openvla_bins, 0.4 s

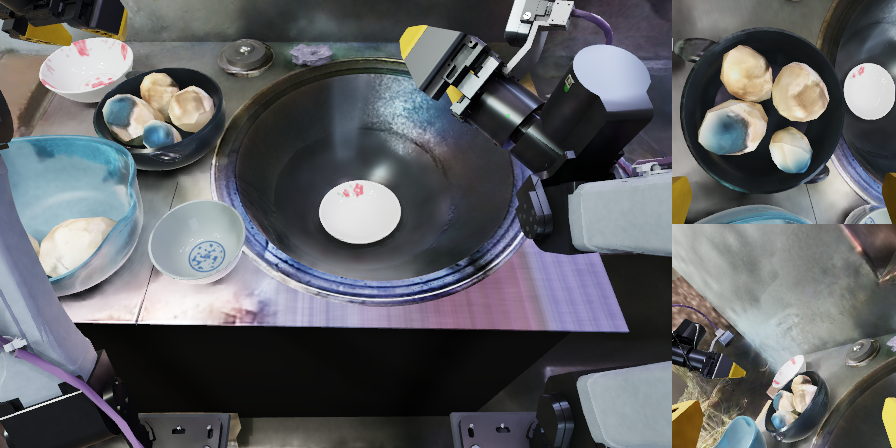R 102 -187 474, -64 -69 33, 52 -8 85, 90. L -323 -251 574, 34 19 92, 93 7 -36, 92. Camera 544, -1 -57 -82

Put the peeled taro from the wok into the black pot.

128 128 128 128 128 128 247 127 128 128 128 128 128 255
